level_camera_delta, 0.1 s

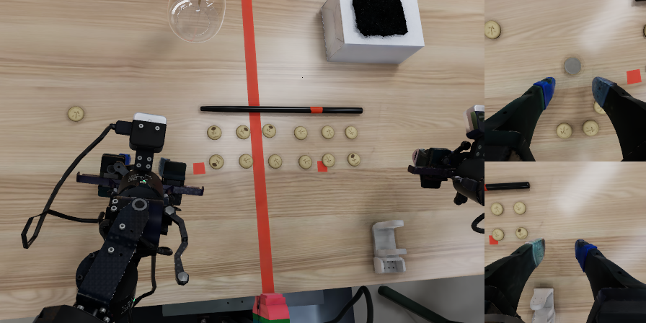R 452 608 166, 0 87 50, 100 0 0, 33. L 3 667 145, 3 84 54, 100 1 -8, 44. Camera 701, 22 95 22, 97 -23 0

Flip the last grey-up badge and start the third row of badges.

R500500500500500500500 L502504504501501499501
